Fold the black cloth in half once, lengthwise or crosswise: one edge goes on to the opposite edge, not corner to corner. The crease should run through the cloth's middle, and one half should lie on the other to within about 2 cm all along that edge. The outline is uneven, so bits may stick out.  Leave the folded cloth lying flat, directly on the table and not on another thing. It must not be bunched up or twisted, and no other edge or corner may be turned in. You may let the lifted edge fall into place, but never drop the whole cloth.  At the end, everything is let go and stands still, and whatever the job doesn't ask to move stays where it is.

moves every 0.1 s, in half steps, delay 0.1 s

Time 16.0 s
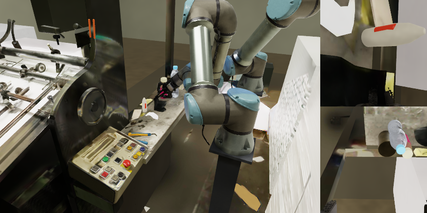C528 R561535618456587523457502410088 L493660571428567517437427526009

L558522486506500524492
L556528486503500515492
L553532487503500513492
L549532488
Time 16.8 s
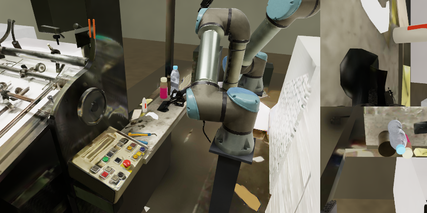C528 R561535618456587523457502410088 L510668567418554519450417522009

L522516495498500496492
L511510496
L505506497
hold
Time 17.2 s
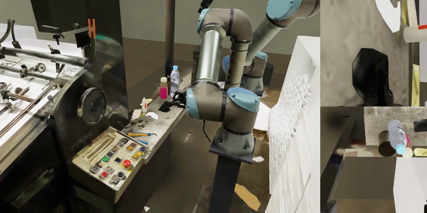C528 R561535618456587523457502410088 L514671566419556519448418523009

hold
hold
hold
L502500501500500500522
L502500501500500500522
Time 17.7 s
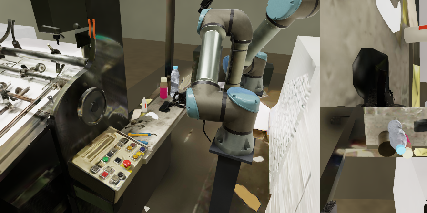C528 R561535618456587523457502410088 L514671566419556519448418523009

L503498500500500500522
L503498500500500500511
L513490497499500494500
L519486495498500490500
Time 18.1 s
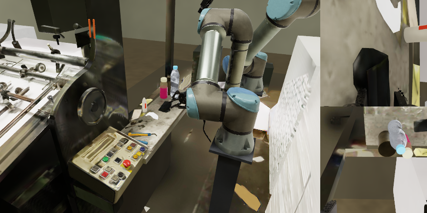C528 R561535618456587523457502410088 L515671566419556519448418523031

L529460487495500478500
L532442480493500471500
L522406471490500455520
L510390466488500449520
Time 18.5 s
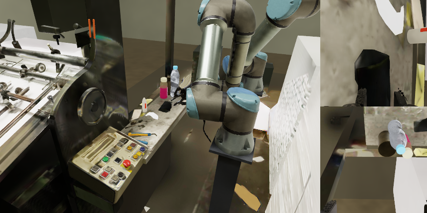C528 R561535618456587523457502410088 L520663563428568517437427526031

L493386465488500449519
L489400470489502454506
L485426477493502474500
L486442486497500487500
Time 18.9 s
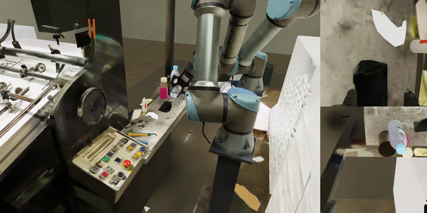C528 R561535618456587523457502410088 L519645557452587512419451531051

L492472494
L493488496
L499498502
hold
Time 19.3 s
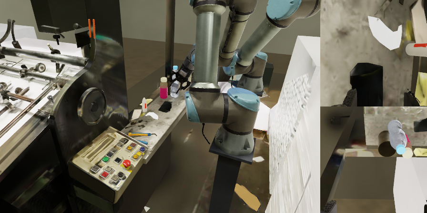C528 R561535618456587523457502410088 L518639556454588511417453531050

hold
hold
hold
hold
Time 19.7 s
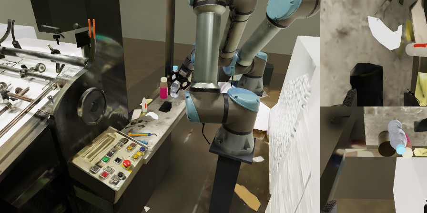C528 R561535618456587523457502410088 L518639556454588511417453531050

hold
hold
hold
hold
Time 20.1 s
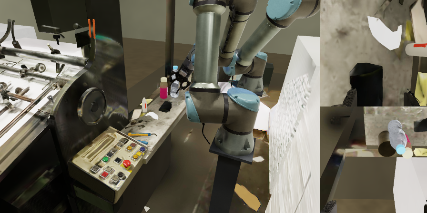C528 R561535618456587523457502410088 L518639556454588511417453531050

hold
hold
hold
hold
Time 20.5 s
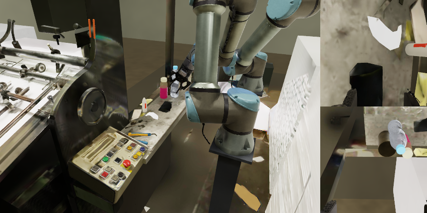C528 R561535618456587523457502410088 L518639556454588511417453531050

done
